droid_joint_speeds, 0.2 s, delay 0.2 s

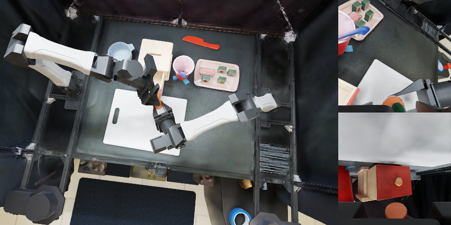R joints 27 137 111 -57 60 -94, -63 41 126, 75 44 -49, -47 88 6, 30. L joints -4 84 59 -12 0 -35, -48 50 157, -5 -80 -60, -84 -30 46, 74. Camera -294 -23 954, 23 1 -97, 9 -100 1

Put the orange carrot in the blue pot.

[0.00, 0.00, 0.00, 0.00, 0.00, 0.00, 1.00, 0.01, 0.00, -0.01, -0.01, 0.01, 0.01, 0.00]
